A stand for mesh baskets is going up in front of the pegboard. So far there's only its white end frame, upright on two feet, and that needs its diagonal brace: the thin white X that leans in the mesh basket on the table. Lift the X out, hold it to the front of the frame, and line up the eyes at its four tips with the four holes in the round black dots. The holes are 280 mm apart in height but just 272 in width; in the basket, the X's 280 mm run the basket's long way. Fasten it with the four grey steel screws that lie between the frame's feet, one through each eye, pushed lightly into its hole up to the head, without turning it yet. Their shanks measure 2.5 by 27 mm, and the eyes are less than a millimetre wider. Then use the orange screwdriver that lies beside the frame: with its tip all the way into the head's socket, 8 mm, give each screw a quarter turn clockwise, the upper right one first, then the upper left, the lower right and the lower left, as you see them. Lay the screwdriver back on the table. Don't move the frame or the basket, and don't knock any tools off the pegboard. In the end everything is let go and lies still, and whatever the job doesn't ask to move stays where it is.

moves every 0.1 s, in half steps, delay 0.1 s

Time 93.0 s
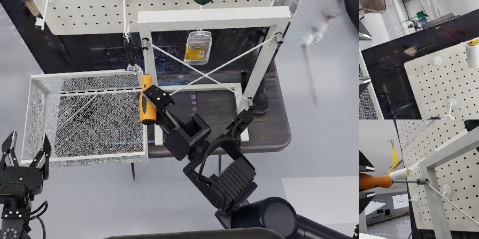C566 R486624317432480571469595498029e596645235 L417660311493500600594534506054e381615196

R500500498496502536490e470522468
R500500500496500536490e468522470
R502500500496500538490
R502502500496500536490
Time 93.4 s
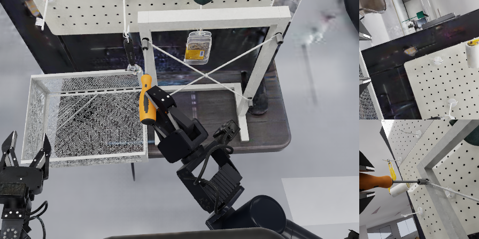C566 R486623317441463572442581495029e589650230 L417660311493500600594534506054e381615196

R500500500496500536490
R500500500496500536490
R500500500498500536490
R502502500498500536490
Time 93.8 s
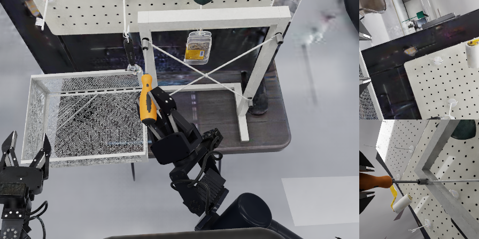C566 R486623317453450573423563493029e583652228 L417660311493500600594534506054e381615196

R500502500497500520490
hold
hold
hold
